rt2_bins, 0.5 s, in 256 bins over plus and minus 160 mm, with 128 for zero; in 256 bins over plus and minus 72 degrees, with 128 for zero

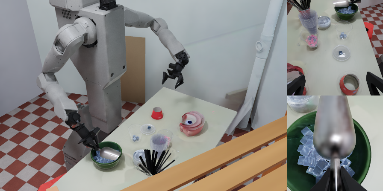R 282 -401 99, 65 10 -75, 15 -99 0, 15. L 412 171 255, 0 -86 -51, -100 0 0, 90. Camera 1080 -1144 1175, -45 69 -56, 84 55 0

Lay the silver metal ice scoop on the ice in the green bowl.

0 128 128 117 128 128 128 245 128 128 128 128 128 128 0
